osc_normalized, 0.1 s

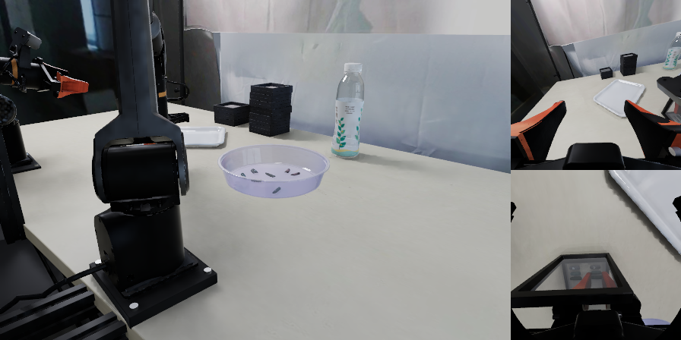R 230 46 32, 1 5 -100, 100 -7 1, 21. L 170 294 177, 98 3 -21, -1 -98 -17, 100. Camera -194 -637 289, 69 63 -36, 67 -74 0

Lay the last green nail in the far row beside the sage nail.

[0.000, -0.003, -0.003, 0.001, 0.005, 0.000, 0.65, 0.000, 0.000, 0.000, 0.000, 0.000, 0.000, -1.00]
